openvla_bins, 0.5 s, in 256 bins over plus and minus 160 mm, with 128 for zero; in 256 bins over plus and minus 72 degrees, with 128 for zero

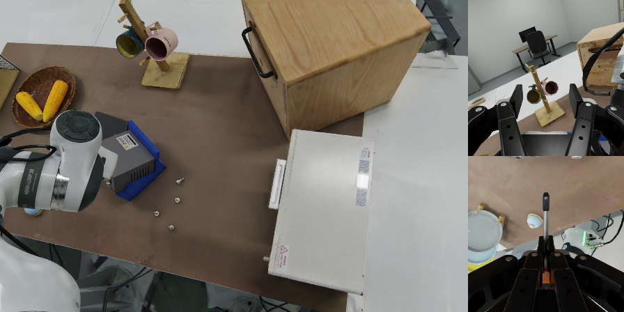R -436 59 806, -48 33 81, 51 86 -5, 5. L -507 -51 641, 57 -80 20, 82 58 -3, 61. Camera 924, -18 -35 -92

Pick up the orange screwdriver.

127 128 127 128 128 128 0 136 181 147 121 121 149 175
